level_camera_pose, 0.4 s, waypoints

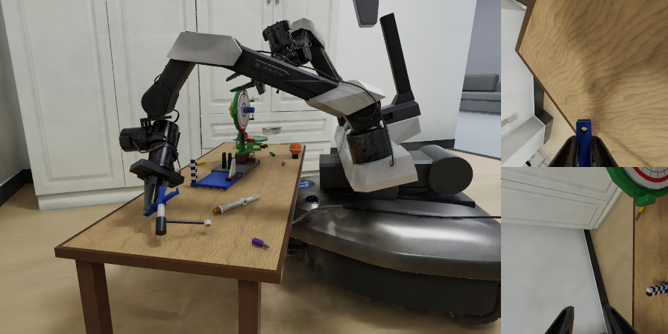R -52 0 949, -91 37 18, 37 93 -4, 28. L -204 244 623, -4 74 -67, 66 52 54, 12. Camera 600, 0 25 97, 100 0 0
R487500487409537518537593496028 L449561406496574433566552554012

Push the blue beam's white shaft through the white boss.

L442546420481587454538550578000
